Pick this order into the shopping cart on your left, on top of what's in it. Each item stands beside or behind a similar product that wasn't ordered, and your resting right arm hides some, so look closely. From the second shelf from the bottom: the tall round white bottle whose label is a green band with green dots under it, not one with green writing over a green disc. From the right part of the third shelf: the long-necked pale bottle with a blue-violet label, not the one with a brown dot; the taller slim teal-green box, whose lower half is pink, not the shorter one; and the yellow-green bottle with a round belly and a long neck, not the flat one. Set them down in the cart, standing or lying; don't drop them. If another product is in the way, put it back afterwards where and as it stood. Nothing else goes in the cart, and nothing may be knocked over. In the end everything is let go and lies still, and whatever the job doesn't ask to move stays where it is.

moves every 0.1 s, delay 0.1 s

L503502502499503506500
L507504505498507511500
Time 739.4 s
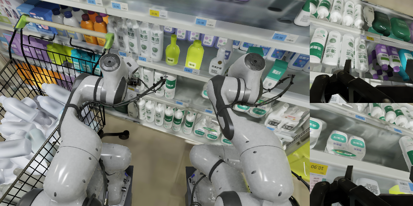C553 R584685417501588547400500502088e565641268 L465684418501587550400498505089e440642269

L511507507497511518500
L515507510496513522500
L518507512495515525500
L520506513495516525500
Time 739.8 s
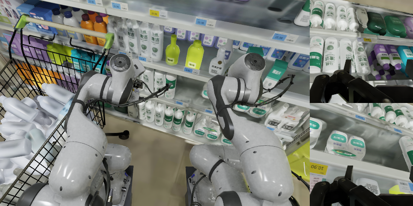C553 R584685417501588547400500502088e565641268 L467686419492587548403483515089e442640272

L520506514495516526500
L520506514495516526500
L519506513495516526500
L518506513495516526500
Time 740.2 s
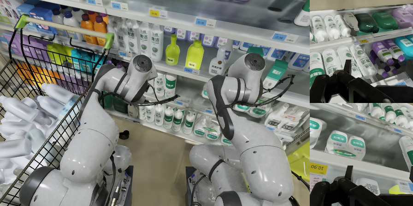C553 R584685417501588547400500502088e565641268 L472689422478585547413460530089e445633279

L517506513495515526500
L516505513496515526500
L516505513496515526465
L516505513496515526465
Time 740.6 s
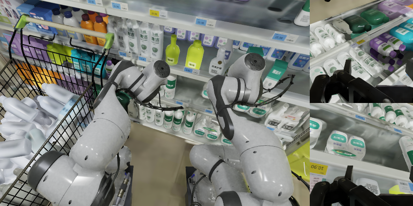C553 R584685417501588547400500502088e565641268 L478693425465579550431442544087e449629285

L516505513497515526469
L516505513497515526478
L516505512498515526488
L516504512498516526500
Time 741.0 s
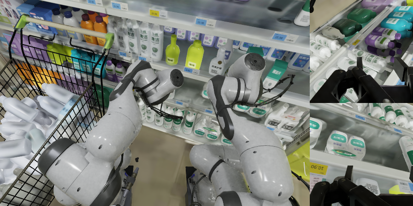C553 R584685417501588547400500502088e565641268 L483696429455571554455429554055e454626291

L517504512499516526500
L517504512499516526500
L518504512499516526500
L519505512499517525500
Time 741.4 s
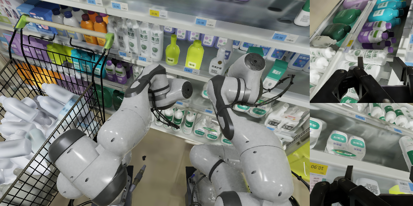C553 R584685417501588547400500502088e565641268 L488699431448559562483422560054e458624295

L519505512500517525500
L520505512500517525500
L520505513500518525500
L521505513500518524500
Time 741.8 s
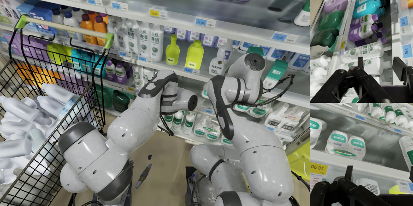C553 R584685417501588547400500502088e565641268 L493701434447546571513421560054e462623299

L521506513500519524500
L522507512500519524500
L522508512500519524500
L521510511500519523500
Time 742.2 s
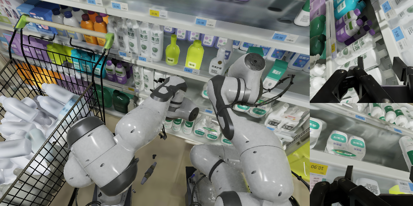C553 R584685417501588547400500502088e565641268 L498703437451533581541427555054e466623303

L521511510500520523500
L520512510500520524500
L520512509501520524500
L520512509501519524500
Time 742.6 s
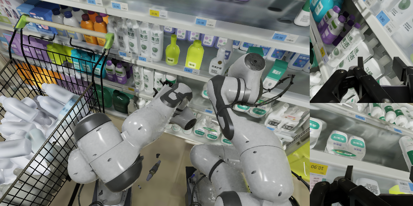C553 R584685417501588547400500502088e565641268 L504706440461522589565438544054e469623305

L521512510501519524500
L522512511501519524500
L522512512501519523500
L521513512500518522500
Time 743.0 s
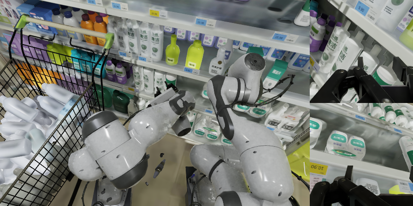C553 R584685417501588547400500502088e565641268 L510709442475513596585455528054e473624307

L520516511500518522500
L520518510500518523500
L522519515500519523500
L524519521500520522500
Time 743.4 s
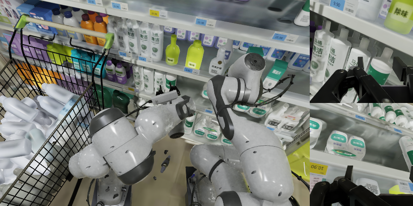C553 R584685417501588547400500502088e565641268 L516713446490508599596475511054e478625311

L523517530500517519500
L521514534499514514500
L519512534499511510500
L518509530498509507500
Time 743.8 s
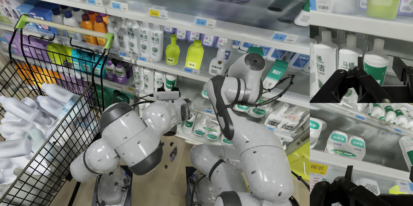C553 R584685417501588547400500502088e565641268 L521717453505507600600494495054e484627317

L517508524498508506500
L514506515499506504500
L512504512499504502500
L510504510500503501500
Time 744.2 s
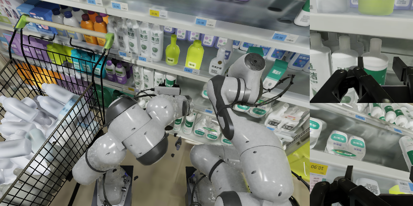C553 R584685417501588547400500502088e565641268 L523719460510508599599499490054e487628323

L509503511
L508503512
L507503513
L507503513
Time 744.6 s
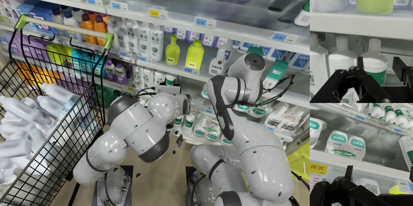C553 R584685417501588547400500502088e565641268 L524719463511508599599499489054e488628326

L507503511
L507503508
L507503506
L507503504
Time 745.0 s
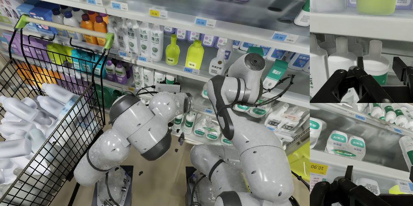C553 R584685417501588547400500502088e565641268 L524719465511508599599499489054e490629327

L506503503
L506502503
L505502503
L505502503
L505502503
L505502503
L505502503
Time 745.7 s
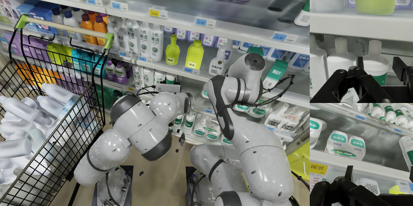C553 R584685417501588547400500502088e565641268 L525719465511508599599499489054e490630327

L504502502
L503502501
L502501500
hold
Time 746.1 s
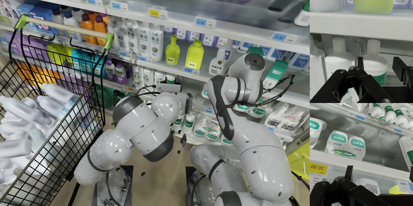C553 R584685417501588547400500502088e565641268 L526720466512508599599500488054e492631326

hold
hold
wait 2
L502501515
L503502530
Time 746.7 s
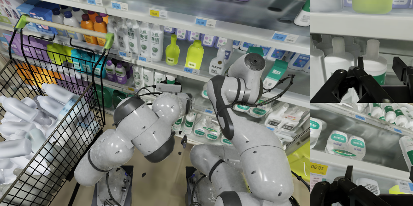C553 R584685417501588547400500502088e565641268 L526720466513508599599500487054e493631327

L502502532
L501502535
L503502533
L506501529
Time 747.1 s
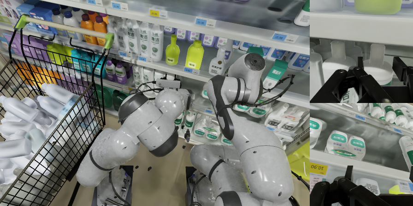C553 R584685417501588547400500502088e565641268 L526721475512509599599500488054e496634332

L507501526
L507500522
L507499520
L506498514
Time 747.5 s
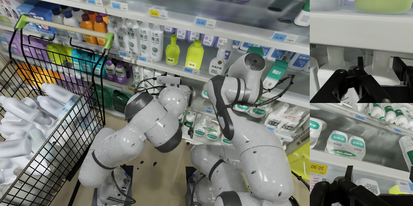C553 R584685417501588547400500502088e565641268 L526722482512509599599500488054e500638336

L504497509
L503497505500500500460
L503496502500500500460
L503496501500500499460
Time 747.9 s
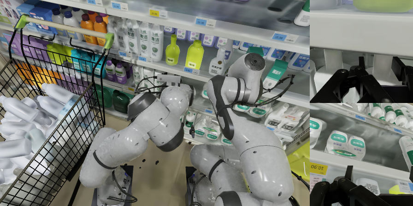C553 R584685417501588547400500502088e565641268 L527722484512509599599501488046e502640338

L502495501501500499460
L501495501501500499469
L501495501501500499472
L499492496504500498472
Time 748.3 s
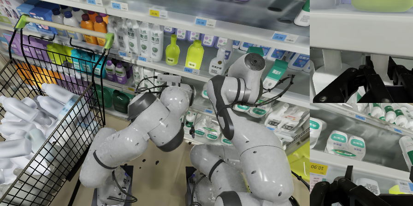C553 R584685417501588547400500502088e565641268 L528722484512510599599501487028e502640337

L497488490507500497472
L494485484510500496490
L492482478513500495490
L490480474514500494490
L489479472516499493490
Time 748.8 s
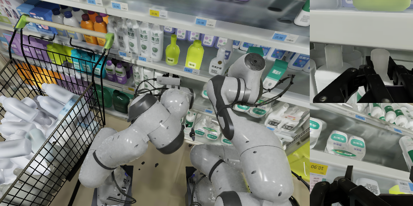C553 R584685417501588547400500502088e565641268 L527722481514504599599500486028e502640335

L487480471516499493490
L487480471517498493490
L486479471517498494490
L486479471518498494490
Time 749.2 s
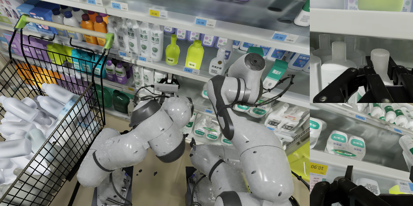C553 R584685417501588547400500502088e565641268 L525721474514494599599496486028e504641329

L488472476517499495490
L489465481516499495490
L490459485514499496490
L490453487512498496490
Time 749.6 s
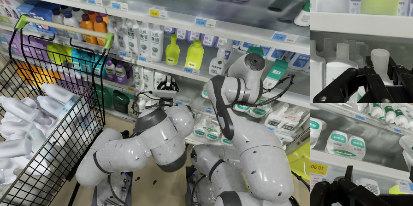C553 R584685417501588547400500502088e565641268 L523720468514485598599494485028e506644323

L485452477510498496490
L480454466509497497490
L477460459507497497490
L475467452506497497490
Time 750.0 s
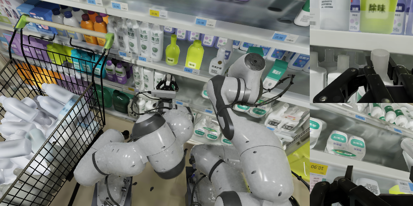C553 R584685417501588547400500502088e565641268 L522713463515480597598494484028e503643317

L472472449505497498490
L470476449505496499490
L469478449505495500490
L468479450504495500490
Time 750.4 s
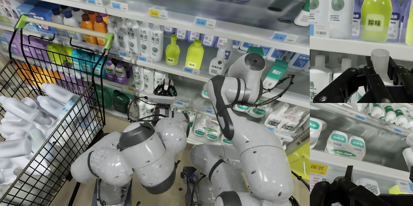C553 R584685417501588547400500502088e565641268 L518709450515479597598492483028e494638305

L467475452501491501490
L465472454497487502490
L461463459494481502490
L459454464492478501490
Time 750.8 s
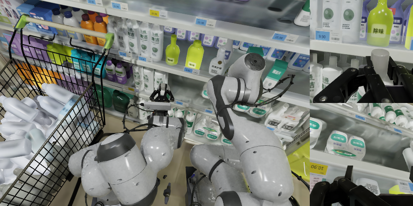C553 R584685417501588547400500502088e565641268 L511704437509482598599492490028e479634293

L456442469493477500490
L454433472494478499490
L450427474495479499490
L459445480497485500490
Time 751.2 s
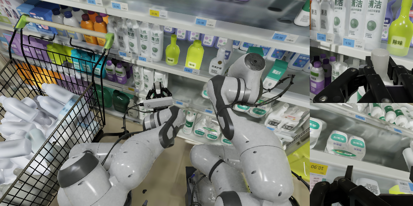C553 R584685417501588547400500502088e565641268 L502690429487493599599490512028e459635280

L456446481497486500490
L451447482495486500490
L443442482492484500490
L439436481491485500490
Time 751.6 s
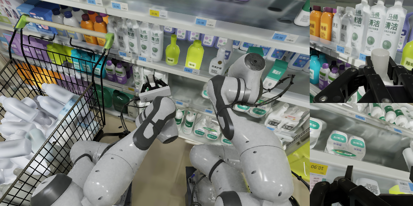C553 R584685417501588547400500502088e565641268 L493673425474497597596487525028e445642270

L437435479491485500490
L437436479490487500490
L438439479489488500490
L437442480488489500490
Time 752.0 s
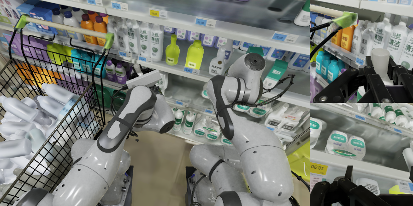C553 R584685417501588547400500502088e565641268 L477653421462504593591485538028e432650265

L438445482487490500490
L438448483487491500490
L438451485486492500490
L438454487485492500490e480498507
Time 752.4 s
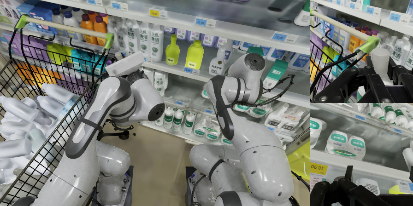C553 R584685417501588547400500502088e565641268 L460633415454511588587484547028e425656262

L438456489485493500490e484493509
L440459492485494500490
L442463495485495500490
L448471499486496500490
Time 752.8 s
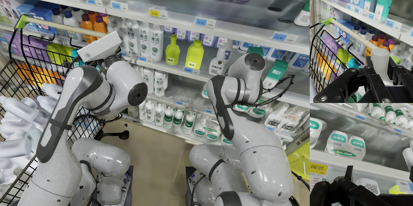C553 R584685417501588547400500502088e565641268 L441616410448518583582485555028e421657262

L454477502487497501490
L458483505488497502490
L459486508488497502490
L459487510488497503490
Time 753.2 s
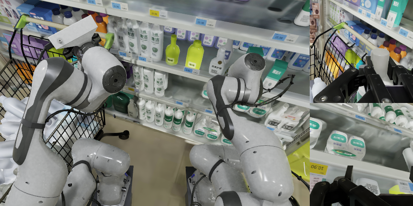C553 R584685417501588547400500502088e565641268 L426606407445522581580485558028e419657263

L456488512489496504490
L455489514490496505490
L454490515490496505490
L453493517491496505490
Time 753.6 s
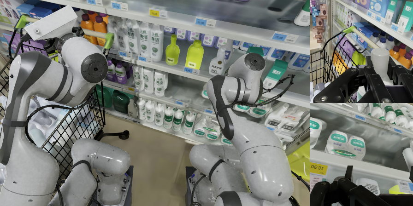C553 R584685417501588547400500502088e565641268 L413600406442525578577486562028e419656264

L453495519492496506490
L453497520492496506490
L454500523493497507490
L454501524494497507490
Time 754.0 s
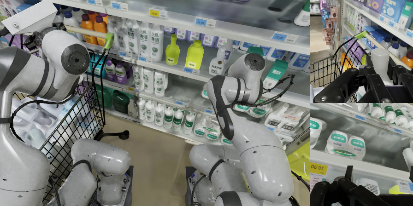C553 R584685417501588547400500502088e565641268 L398597406437525574573488567028e419655265

L454503525494498508490
L454506526495498508490
L454508527495498508490
L455509527495498508490
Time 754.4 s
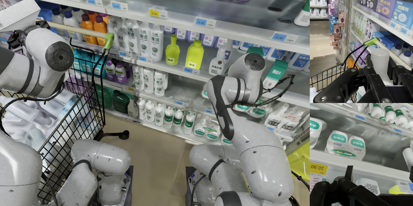C553 R584685417501588547400500502088e565641268 L383597407433522571570489570028e418654266

L456512528495497508490
L457514528495497508490e503480513
L457515529496497508490
L457517530496497507490
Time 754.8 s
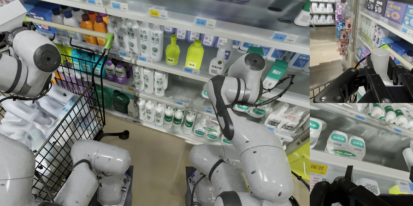C553 R584685417501588547400500502088e565641268 L368598410429518568568492573028e417653267

L457519530497497507490
L458520531497497507490
L459521531497497507490
L460522531497497506490
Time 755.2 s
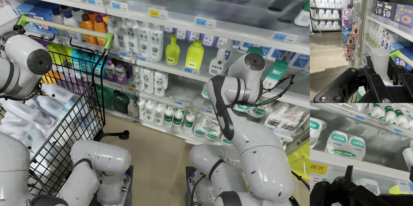C553 R584685417501588547400500502088e565641268 L354603413425514565565494576028e417651268

L463521531497498506490
L477515527496499505490
L482513527496499505490
L486512526496500504490
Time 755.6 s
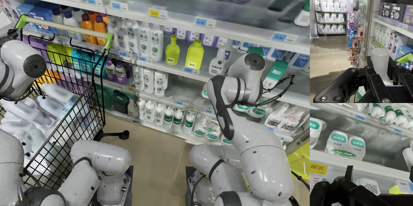C553 R584685417501588547400500502088e565641268 L343608416422511562562494578028e416648271

L486512526496500504490
L487513526496500504490e496481519
L489512526496501504490e496482519
L492510525496501504490
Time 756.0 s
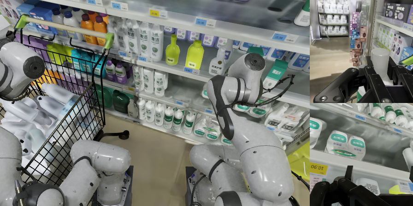C553 R584685417501588547400500502088e565641268 L338611417421509561560495580028e415646273

L494509524495501503490
L495508522495500503490
L495507522495500503490
L495507522496501504490
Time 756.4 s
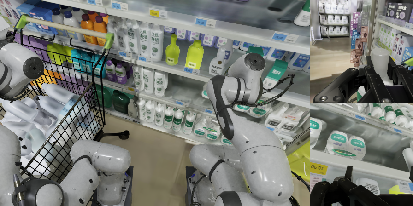C553 R584685417501588547400500502088e565641268 L335613419420509560560495580028e415645274

L497507521496501503490
L499506520496502503490
L501504520496502503490
L502502519496502503490
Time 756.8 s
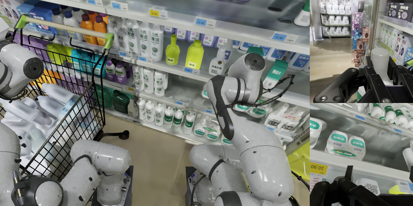C553 R584685417501588547400500502088e565641268 L333614419420508559559495581028e415644275

L503502519495502503490
L503503519495502503490
L503503519495502503490
L503503520495502503490
L503503519495502503490
L503503519495502503490
L503503519495502503490
L503503519495502503490
L503503519495502503490
L503503518496502502490
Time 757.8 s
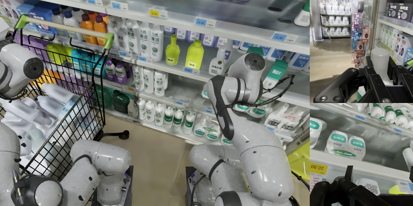C553 R584685417501588547400500502088e565641268 L334614420420508559559496580028e415643276

L501502513496501502490
L500500507
hold
L498499498
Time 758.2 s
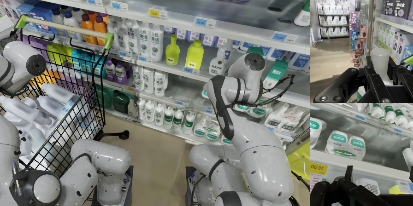C553 R584685417501588547400500502088e565641268 L334615425421509560560499580028e414641278

L499499497
L499500497
L499500497
L500500497
L500500497
L500501497
L500501497
L500501497
L491511504499499501490
L483521510499498501490
L476531517500497500490
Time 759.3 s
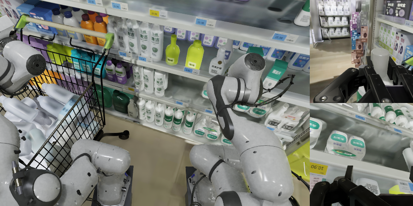C553 R584685417501588547400500502088e565641268 L333616425420508559560500580028e413641279

L481526517
L480526520501497499490
L478524520501496499490
L474526521501495500490
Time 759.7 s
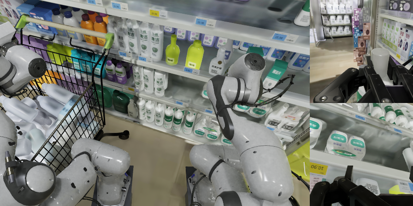C553 R584685417501588547400500502088e565641268 L327625430419509558558501581028e410639283

L477533520501495499490
L481538519502495499490
L486538515502495499490
L489538513502494500490e495491519
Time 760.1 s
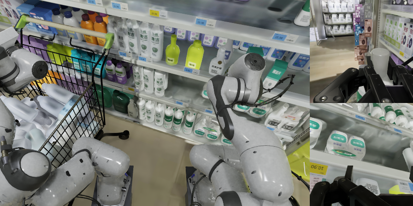C553 R584685417501588547400500502088e565641268 L321635436418509556556501583028e406637290

L490539511502494500490e496491519
L494543507501494500490
L496548503500495500490
L498544500500496500490
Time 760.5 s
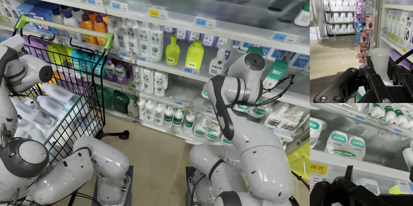C553 R584685417501588547400500502088e565641268 L319647441417509554555501584028e404635295

L499543498501496500490
L499540497501496500490
L499530496502496500490
L500526496502496500490
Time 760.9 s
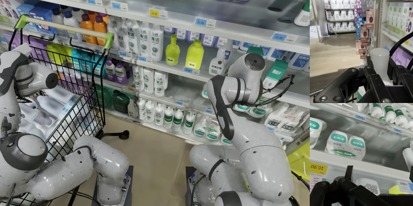C553 R584685417501588547400500502088e565641268 L318660442416510554554503584028e402634298

L500523496502496500490
L500517495502497500490
L500517495501497500490
L500515495501496500490e500498503
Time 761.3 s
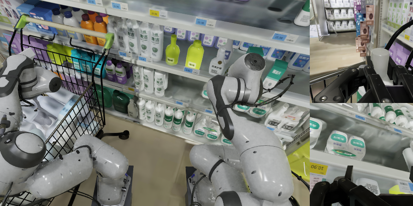C553 R584685417501588547400500502088e565641268 L319666443416510554554503584028e401634299

L500515495501496501490e501498504
L500512496501496501490
L500511496502496501490
L499511496502496501490
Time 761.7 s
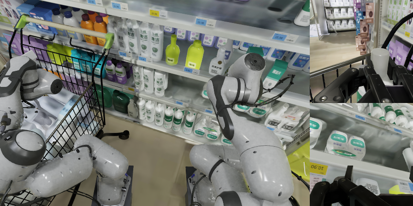C553 R584685417501588547400500502088e565641268 L319670443416511554554504584028e401634300

L499511495502496501490
L500514495501497500490
L501516495501497500490
L501516495500497499490
